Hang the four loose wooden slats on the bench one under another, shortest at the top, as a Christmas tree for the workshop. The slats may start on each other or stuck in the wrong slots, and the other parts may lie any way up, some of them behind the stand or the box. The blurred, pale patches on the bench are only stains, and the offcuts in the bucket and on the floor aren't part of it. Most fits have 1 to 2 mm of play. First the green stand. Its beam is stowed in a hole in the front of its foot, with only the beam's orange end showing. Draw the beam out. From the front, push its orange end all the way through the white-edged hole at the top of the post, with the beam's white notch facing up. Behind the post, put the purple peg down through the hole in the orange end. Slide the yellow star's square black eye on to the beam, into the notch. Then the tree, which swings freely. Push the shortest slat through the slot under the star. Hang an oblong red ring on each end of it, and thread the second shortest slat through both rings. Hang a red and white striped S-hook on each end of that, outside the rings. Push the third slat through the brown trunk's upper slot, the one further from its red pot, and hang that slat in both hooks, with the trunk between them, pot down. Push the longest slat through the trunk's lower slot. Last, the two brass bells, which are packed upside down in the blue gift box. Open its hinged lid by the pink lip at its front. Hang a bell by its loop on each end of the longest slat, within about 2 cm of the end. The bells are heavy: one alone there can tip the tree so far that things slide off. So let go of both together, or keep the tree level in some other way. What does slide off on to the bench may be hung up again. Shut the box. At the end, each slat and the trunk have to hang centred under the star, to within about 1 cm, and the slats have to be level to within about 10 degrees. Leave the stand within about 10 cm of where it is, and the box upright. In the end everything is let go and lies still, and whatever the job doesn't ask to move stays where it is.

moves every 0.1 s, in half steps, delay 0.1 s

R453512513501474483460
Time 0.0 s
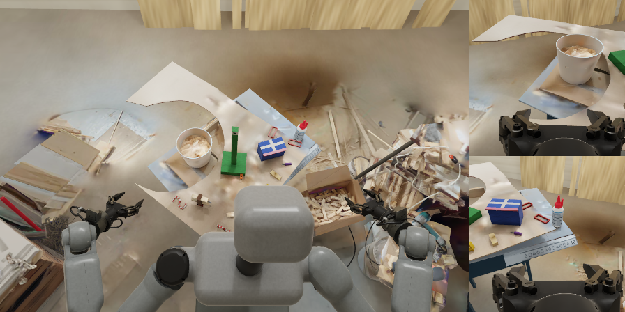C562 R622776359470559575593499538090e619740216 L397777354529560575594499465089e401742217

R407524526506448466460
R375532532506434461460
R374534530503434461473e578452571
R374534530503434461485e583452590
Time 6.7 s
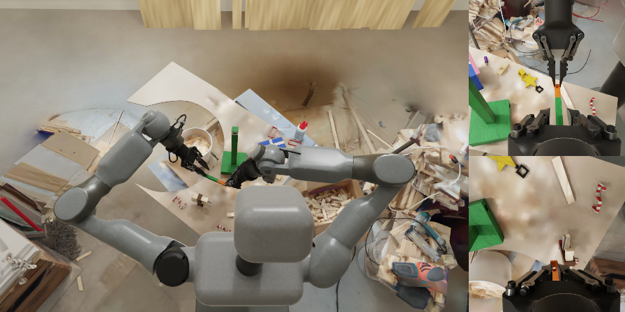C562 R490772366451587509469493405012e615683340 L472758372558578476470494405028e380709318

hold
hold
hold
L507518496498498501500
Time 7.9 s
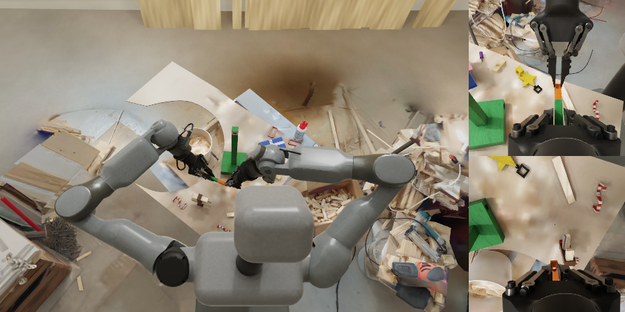C562 R490772366451587510469493405012e615683340 L478768369558578477473492404011e380708319

L497500500500500500489
L498500501500500500489
L498500501500500500489
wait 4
R500500500500500500514
R500500500500500500513
R500500500500500500511
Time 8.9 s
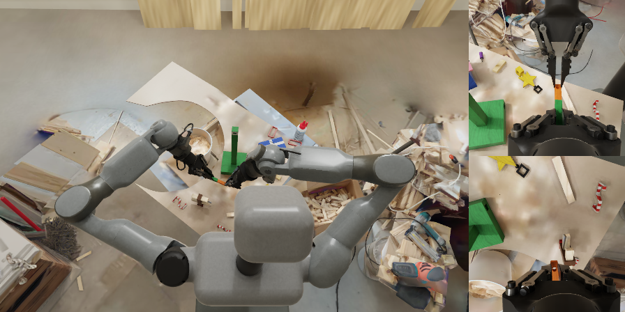C562 R490772366451587510469493405020e615683340 L477768369558578477472492404011e380708319

hold
hold
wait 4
R517474499
R531448497498500501500
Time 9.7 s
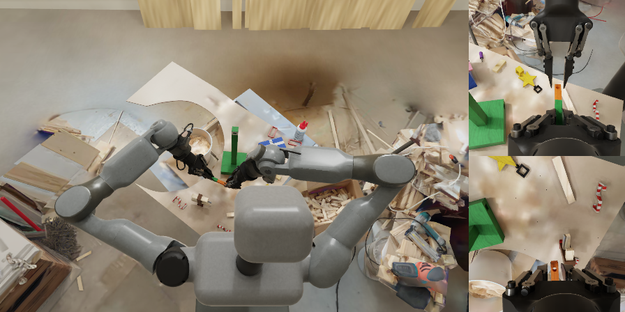C562 R491771365451587508469492405023e617681337 L477768369558578477472492404011e380708319

R547428515497508513500e546460415
R556426529494514521500e569494411
R571422545489522533500 Le503484497
R577416558485528544500 Le503480497
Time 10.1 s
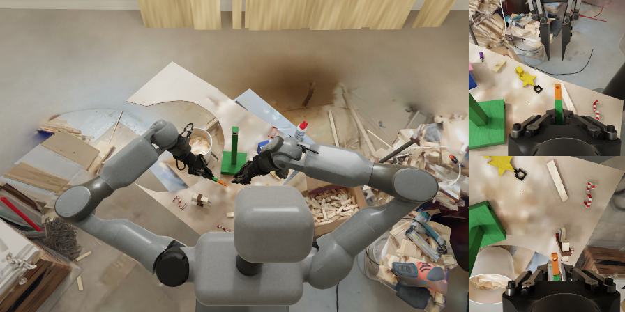C562 R501757368441580507465482408023e627681322 L477768369559578477473492404011e380707319

R585414567480532554500
R588416570478534558500e579590405
R589418572476534559500e560582410 L516482513506466495490
R590418570478534558500 L529464528512432490490
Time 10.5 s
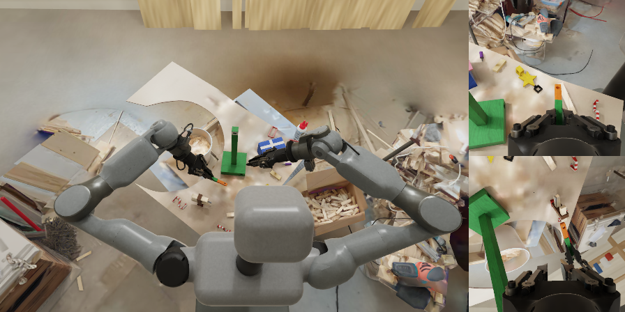C562 R517740380417554512459454421023e643699306 L479767371561578484483493402011e379707315

R590416570478534558500 L533454524515424487490
R591416568478534558500 L538454520517426489490e479476416
R559452542487520534500 L538456518517426489490e498420423
R524488516496508511500 L531462521515422490490
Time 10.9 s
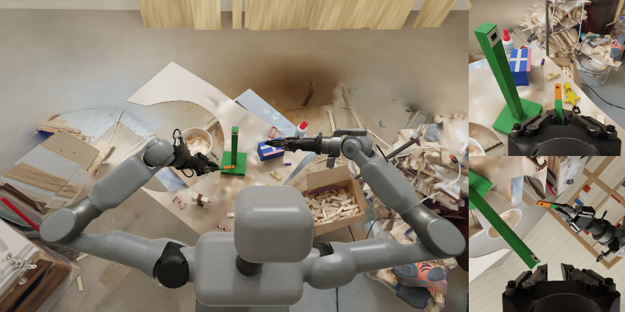C562 R532725392406525524465431437023e649712296 L487757378566570528536503407011e375705302

L528464524515414490490e519416476
Re499484498 L529460525515406490490e544386512
Re497480497 L527460527515398490490e582344554
L520464527514388488490e636308594
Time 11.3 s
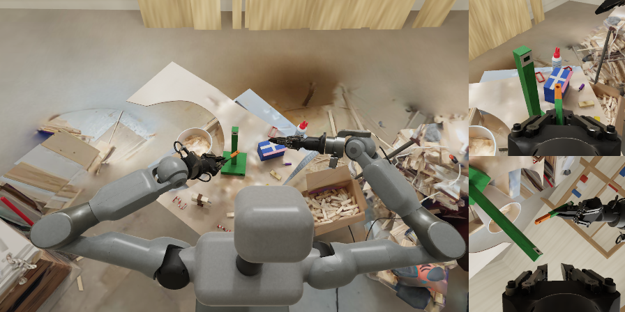C562 R532726392406525525465430437023e650713294 L495748384552560561573505432011e383688303

L513466525512382490490e692300629
L507472520511382491490e737326649
L500490503506422498490e674394605
L504502492501464502490e591456549
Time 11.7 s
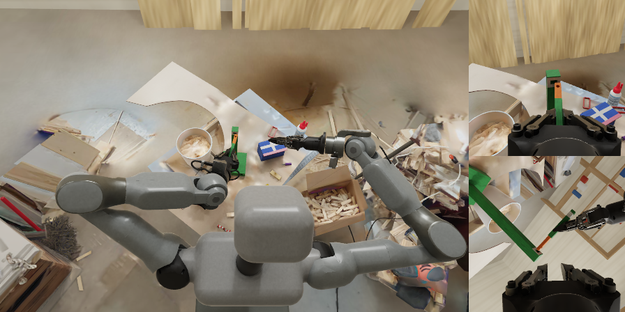C562 R532725392406525525465431437023e650712294 L500741390509551585599502488011e405665318

L497502497500490500490
L490500503
L488500502
L488500502
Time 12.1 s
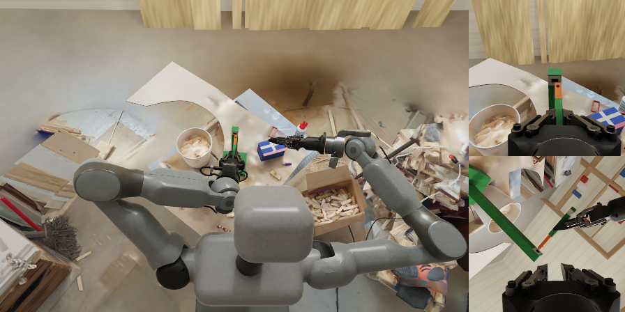C562 R532725392406525525465431437023e650711294 L501741389507551586600502491011e413661323

L488500502
L491500502
L494502502
hold
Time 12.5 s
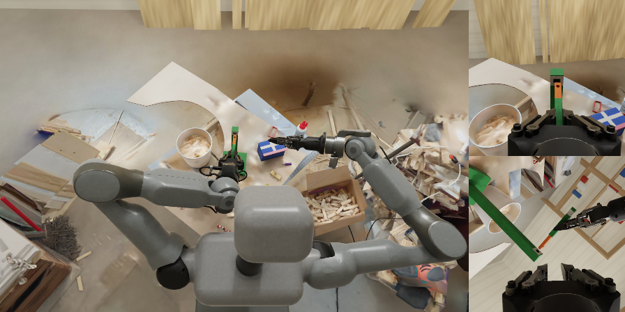C562 R532725392406525525465431437023e650711294 L500741389506551586600502492011e413661323

hold
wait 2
L500498506500500503490
L502496512
L501496517e491522521
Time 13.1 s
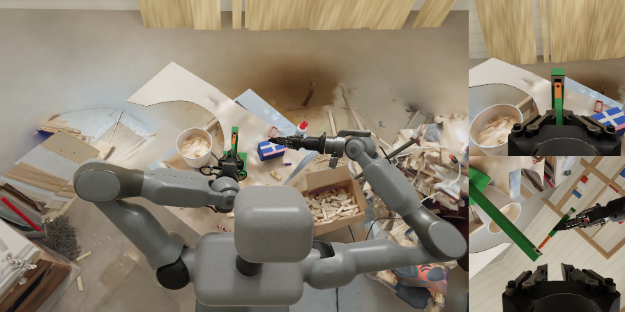C562 R532725392406525525465431437023e650711294 L500741390505551586600503492011e413661324

L501500517e486528524
L504502515
L503498516
L501500510
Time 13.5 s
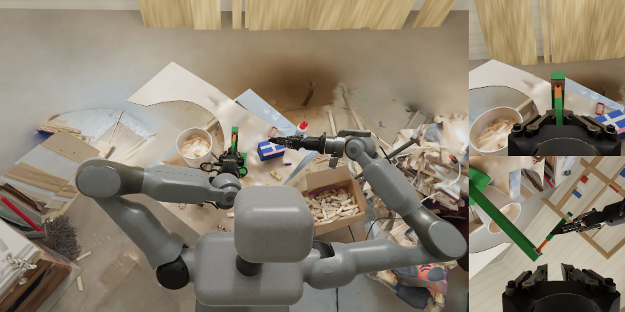C562 R532725392406525525465431437023e650711294 L500741393505551586600503492011e412664327

L501500504e494510508
Le494510505
hold
hold
